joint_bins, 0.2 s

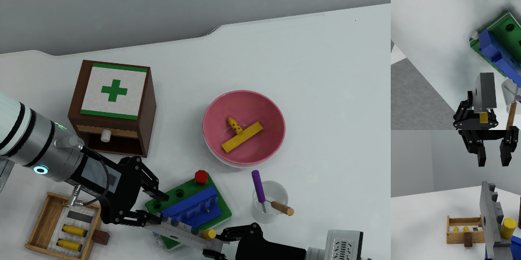R joints -10 119 -96 -53 108 72 -133, 236 -53 93, 42 87 -26, 90 -44 0, 18. L joints -54 -87 126 64 67 76 89, 278 23 207, -29 -61 -74, 90 -44 0, 25. Camera 96 1 806, 42 -8 -90, -18 -98 0

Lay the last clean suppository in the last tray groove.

128 128 128 128 128 128 128 0 131 107 137 129 141 107 125 105
